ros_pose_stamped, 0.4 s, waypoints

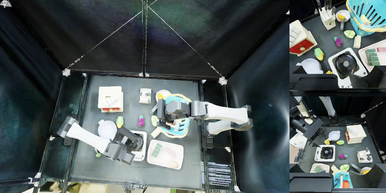R 18 -121 276, 3 73 -69, 100 -6 -2, 74. L -89 73 137, 57 -27 -78, -52 -85 -9, 72. Camera -228 -36 1220, 37 0 -93, 2 -100 1
right_pose: {position: {x: 0.0182, y: -0.1215, z: 0.2760}, orientation: {x: -0.671, y: -0.628, z: -0.282, w: 0.277}}
right_gripper: {position: 0.0740}
left_pose: {position: {x: -0.0886, y: 0.0730, z: 0.1368}, orientation: {x: 0.903, y: -0.271, z: 0.330, w: 0.051}}
left_gripper: {position: 0.0723}

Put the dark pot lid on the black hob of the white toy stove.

right_pose: {position: {x: 0.0182, y: -0.1216, z: 0.2757}, orientation: {x: -0.671, y: -0.628, z: -0.282, w: 0.277}}
left_pose: {position: {x: -0.0909, y: 0.0689, z: 0.1604}, orientation: {x: 0.904, y: -0.259, z: 0.329, w: 0.083}}
left_gripper: {position: 0.0736}
